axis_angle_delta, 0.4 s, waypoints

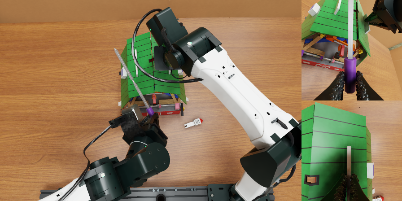R 409 -29 240, 49 3 -87, 4 -100 -2, 5. L 222 27 234, 85 -27 -44, 6 -80 60, 16. Camera 67 33 789, 35 0 -94, -2 -100 0

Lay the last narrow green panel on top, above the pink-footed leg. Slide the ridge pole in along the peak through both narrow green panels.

right position: 0.0 0.0 -0.2; rotation: 0.48 0.27 0.83 0.1; gripper: 0.0
left position: 0.0 0.0 0.0; rotation: 0.63 0.30 0.72 0.1; gripper: 0.0
